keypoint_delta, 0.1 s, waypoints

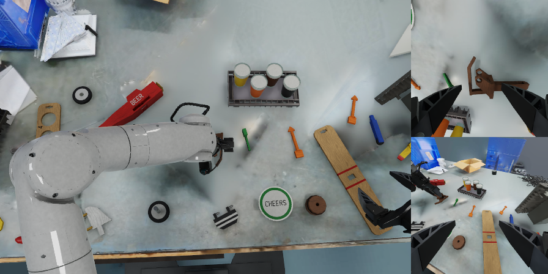R 408 782 160, -34 58 74, 90 -3 44, 89. L 15 960 319, 15 96 25, -99 15 3, 90. Camera 1026, 0 94 34, 100 0 0

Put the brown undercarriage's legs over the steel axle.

L502504502506499500494501500
